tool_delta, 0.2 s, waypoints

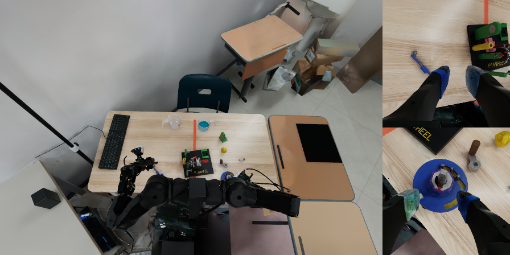R 261 1141 312, -50 68 54, 66 -10 74, 42. L -200 1059 397, 36 75 55, 91 -41 -4, 19. Camera 1268, 2 87 50, 100 -2 0

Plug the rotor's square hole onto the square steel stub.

R501508499514494488501 L500500500500500500501
